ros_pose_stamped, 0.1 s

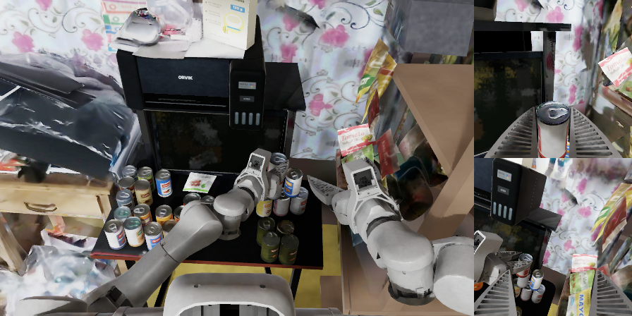R 434 -237 436, 93 5 -36, 16 -94 29, 119. L 650 -131 262, 86 -41 -31, -43 -90 0, 51. Camera -180 -1 1040, 73 -1 -68, 0 -100 2
right_pose: {position: {x: 0.4336, y: -0.2372, z: 0.4359}, orientation: {x: 0.810, y: 0.152, z: 0.561, w: 0.075}}
right_gripper: {position: 0.1189}
left_pose: {position: {x: 0.6496, y: -0.1306, z: 0.2622}, orientation: {x: 0.790, y: -0.178, z: 0.572, w: 0.129}}
left_gripper: {position: 0.0508}

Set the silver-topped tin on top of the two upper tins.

left_pose: {position: {x: 0.6615, y: -0.1426, z: 0.2663}, orientation: {x: 0.789, y: -0.176, z: 0.575, w: 0.130}}
left_gripper: {position: 0.0445}
